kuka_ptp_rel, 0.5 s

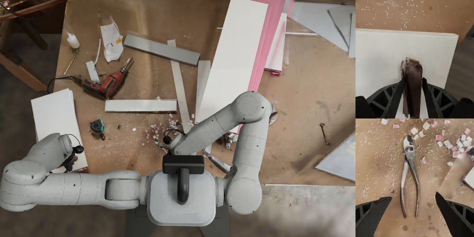R joints -162 79 144 -132 148 12 -51, 202 39 99, 13 16 -98, 78 -62 0, 68. L joints 87 35 -30 -115 -30 15 -31, 141 544 99, -8 20 -98, -92 -39 -1, 29. Camera -20 15 1306, 31 0 -95, 3 -100 0

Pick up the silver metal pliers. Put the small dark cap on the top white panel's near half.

R: GRIP(67.6)
L: PTP_REL {A1 -2.34, A2 5.61, A3 -0.40, A4 -2.15, A5 -2.04, A6 -2.25, A7 -2.85}
L: GRIP(49.8)
